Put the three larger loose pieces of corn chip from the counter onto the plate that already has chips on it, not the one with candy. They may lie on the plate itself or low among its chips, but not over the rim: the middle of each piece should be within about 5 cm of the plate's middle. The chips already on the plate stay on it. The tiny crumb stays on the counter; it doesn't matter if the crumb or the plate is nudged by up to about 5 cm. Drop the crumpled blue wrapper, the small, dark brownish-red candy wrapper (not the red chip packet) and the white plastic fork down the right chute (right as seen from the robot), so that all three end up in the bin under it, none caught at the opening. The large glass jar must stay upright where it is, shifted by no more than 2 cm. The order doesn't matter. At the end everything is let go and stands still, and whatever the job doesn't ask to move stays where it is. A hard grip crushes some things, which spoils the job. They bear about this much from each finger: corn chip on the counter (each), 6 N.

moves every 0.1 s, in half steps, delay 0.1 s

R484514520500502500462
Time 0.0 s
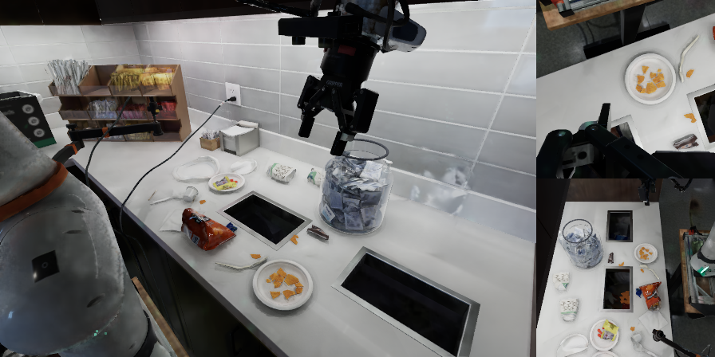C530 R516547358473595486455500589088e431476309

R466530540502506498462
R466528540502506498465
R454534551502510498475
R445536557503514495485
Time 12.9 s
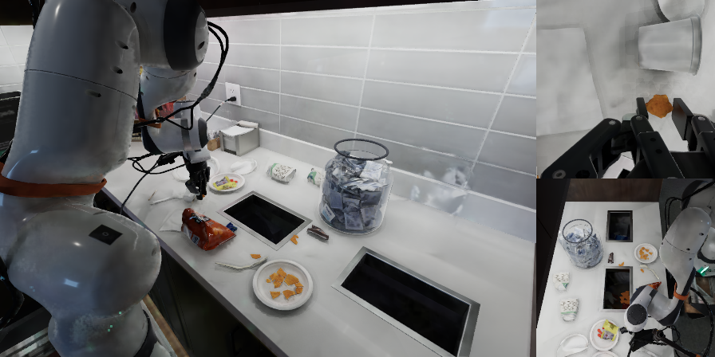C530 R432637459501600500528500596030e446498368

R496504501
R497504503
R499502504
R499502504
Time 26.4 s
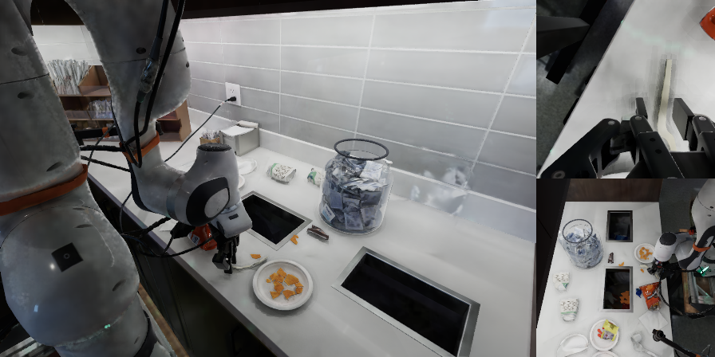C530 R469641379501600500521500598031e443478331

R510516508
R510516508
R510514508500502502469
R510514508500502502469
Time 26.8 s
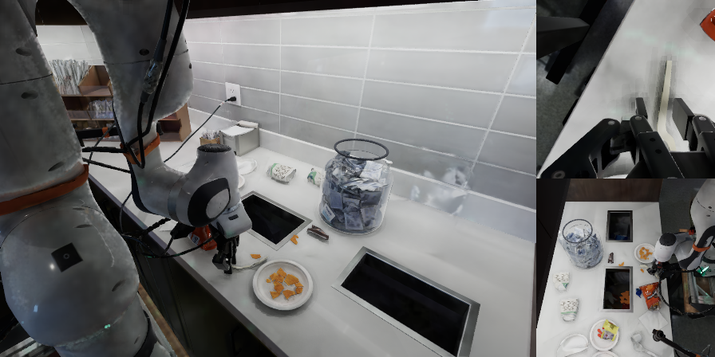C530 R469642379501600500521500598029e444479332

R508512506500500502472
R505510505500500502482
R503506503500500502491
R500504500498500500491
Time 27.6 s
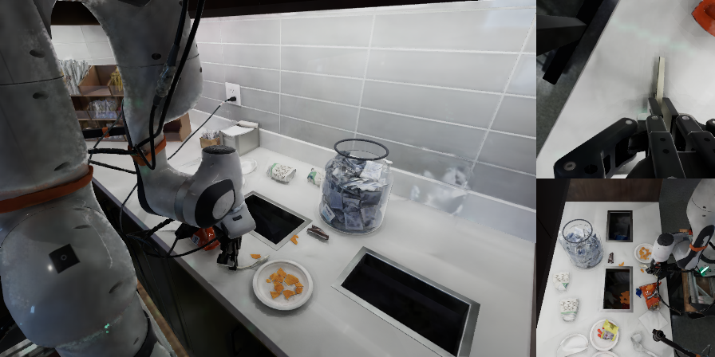C530 R471643381501600500522499598008e446480334

R495502495
R495498495
R495494495
R495486495
R495476495
R495464495
R497452497
R498452500
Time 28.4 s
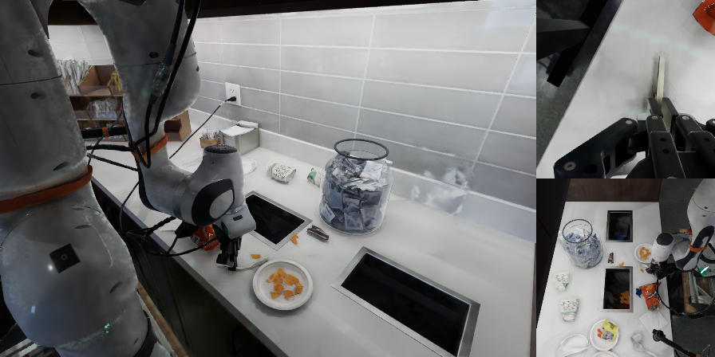C530 R470643380499600499523501597008e445479333

R501456504
R501464504503498497492
R500470502
R500474500
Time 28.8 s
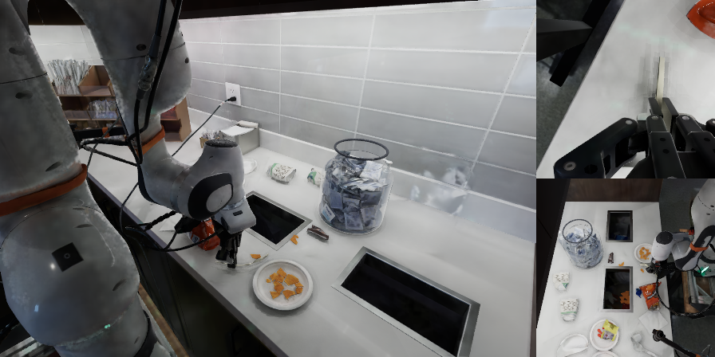C530 R470640380499600498523502597008e442478330

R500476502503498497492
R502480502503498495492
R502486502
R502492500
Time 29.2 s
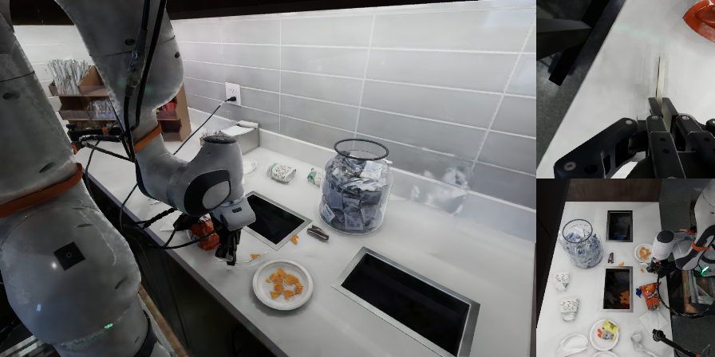C530 R470638380499600499522501598008e439477328

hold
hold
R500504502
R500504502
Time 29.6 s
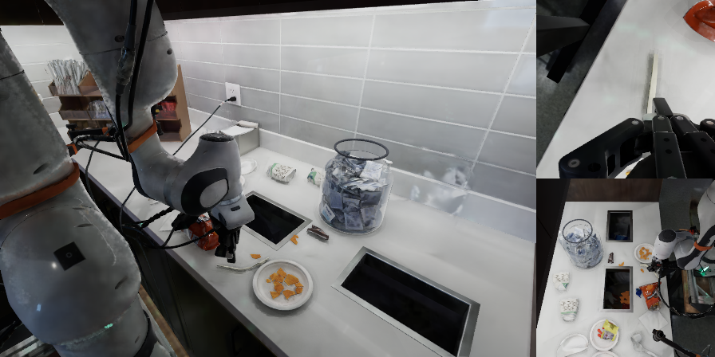C530 R470636380500600500521500598000e437477326

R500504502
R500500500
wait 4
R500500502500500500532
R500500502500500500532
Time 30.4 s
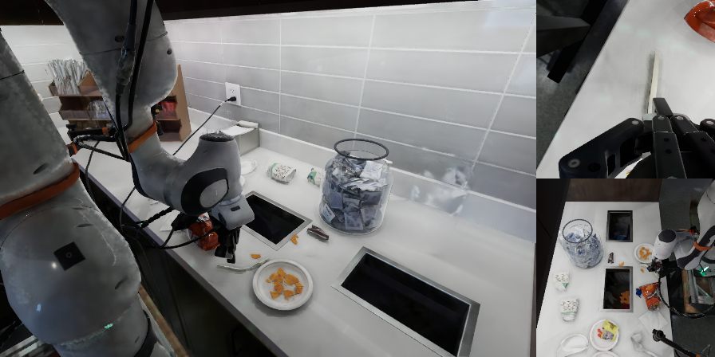C530 R470636380500600499521500598002e437477326

R500500502500500500528
R500500502500500500520
R500500502500500500510
hold
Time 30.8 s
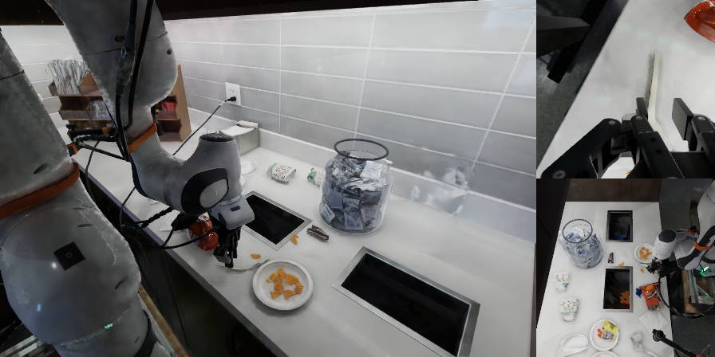C530 R470636380500600499521500598031e437477326

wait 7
R500512498
R498522498
R498526498
R500530498
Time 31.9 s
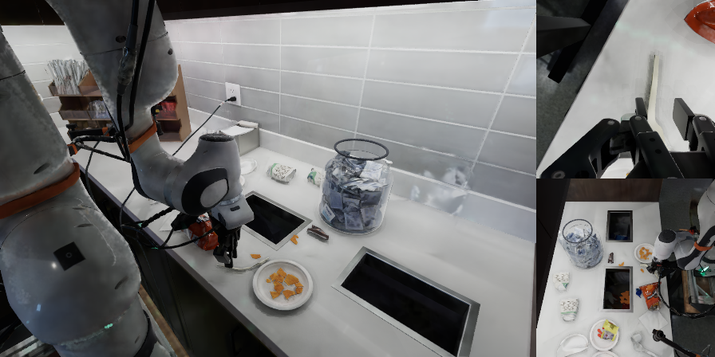C530 R470637380500600499521501598032e438477327

R502532500504502501500
R502530502
R502528502
R502526502
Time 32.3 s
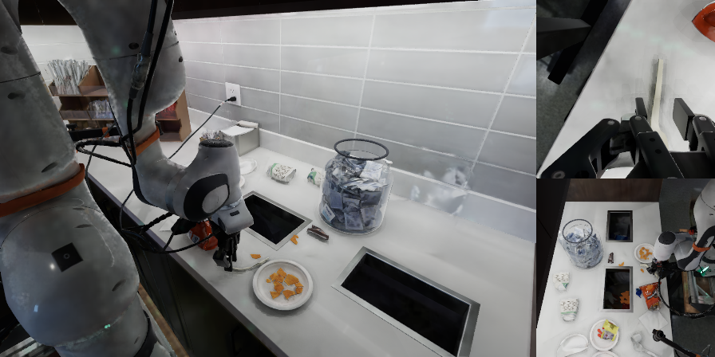C530 R469640379500600499522501598032e441478330

R503522503
R505518503
R505516503
R507514503
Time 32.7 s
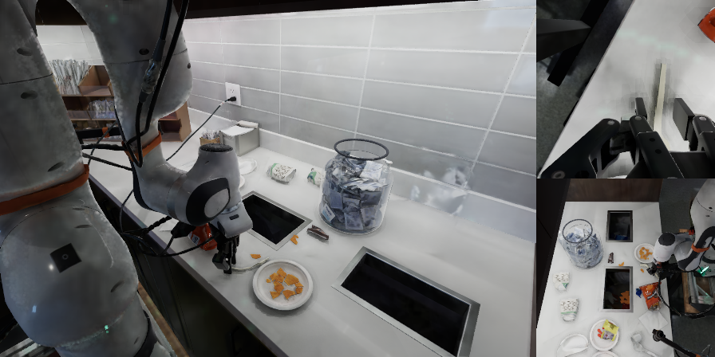C530 R469642379500600499522501598032e443479332

R507512503
R509512502
R509512502
R507512503
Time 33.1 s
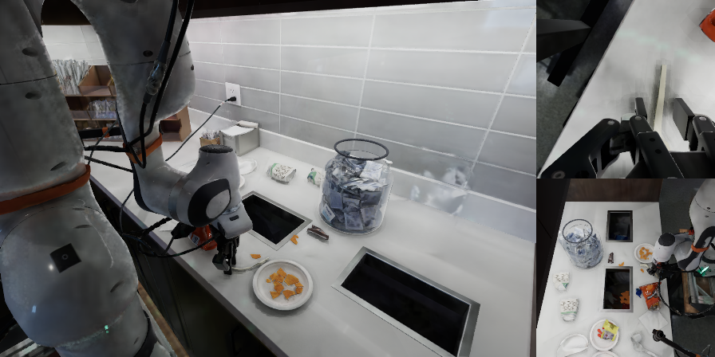C530 R469643379500600499522501598032e444479333

R507512503
R505510503
R505510503
R505508503
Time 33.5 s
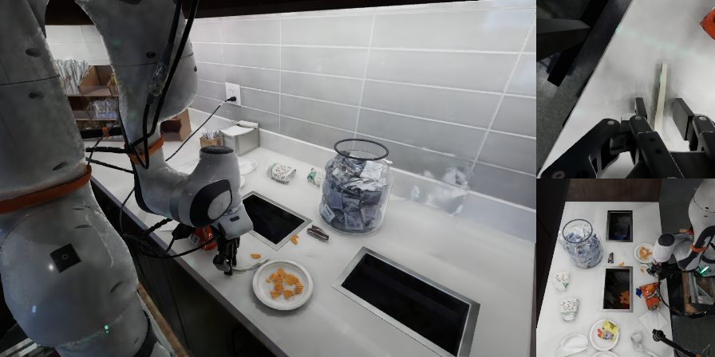C530 R469643379500600499522501598032e445479333

R504508501
R502506500
R500506498
R500500500
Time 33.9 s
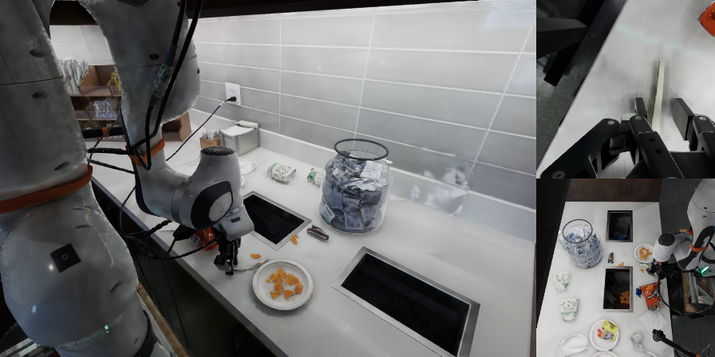C530 R470643380500600501522499598032e446480334

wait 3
R500500500500500500468
R500500500500500500468
R500500500500500500472
R500500500500500500481
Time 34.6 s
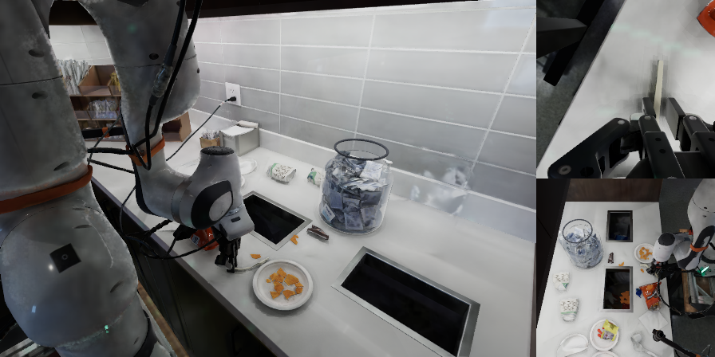C530 R470643380500600501522499597014e446479334

R500500500500500500491
R500500500500500500492
R500500500500500500492
R500498500
R500496500
R500492500
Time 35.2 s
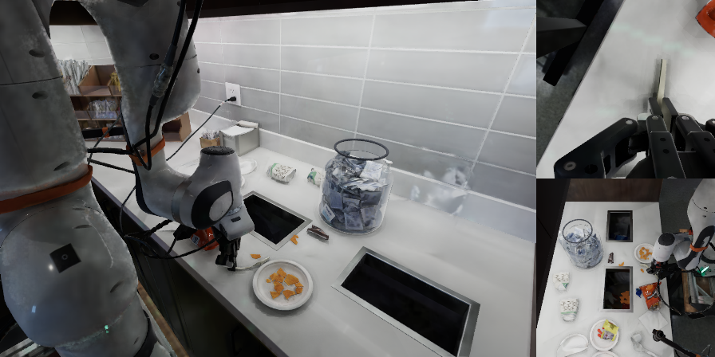C530 R470643380500600501522499597008e446480334

R500488500
R500480500
R502472498
R502460498
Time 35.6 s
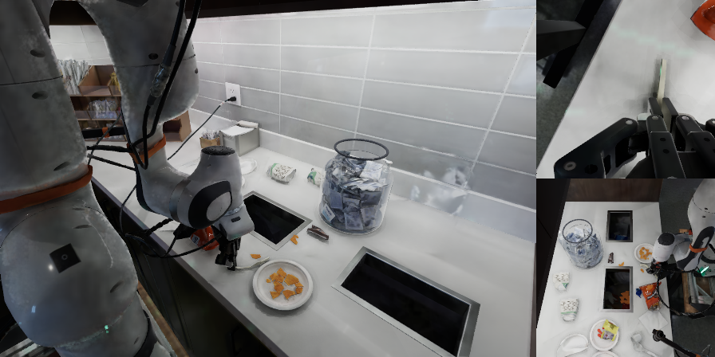C530 R470643380500600501524499597008e445479334

R501450496
R497454497
R495462497
R493472495
